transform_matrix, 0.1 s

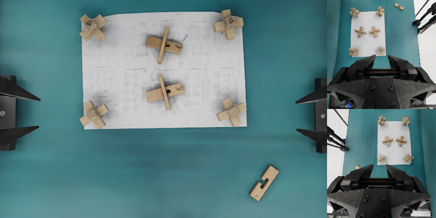R -3 -231 242, -2 64 -77, 100 2 -1, 42. L -1 236 231, -1 -62 -79, -100 1 1, 43. Camera -4 6 698, 2 0 -100, 1 -100 0
right matrix: -0.004 1.000 -0.021 -0.003 0.772 0.016 0.636 -0.231 0.636 -0.014 -0.772 0.242; gripper: 0.042
left matrix: 0.002 -1.000 -0.012 -0.001 -0.786 0.006 -0.619 0.236 0.619 0.011 -0.786 0.231; gripper: 0.043

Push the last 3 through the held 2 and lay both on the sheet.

right matrix: -0.013 1.000 -0.020 -0.006 0.791 0.023 0.611 -0.239 0.611 -0.008 -0.791 0.229
left matrix: 0.001 -1.000 -0.013 -0.001 -0.785 0.007 -0.619 0.236 0.619 0.010 -0.785 0.231
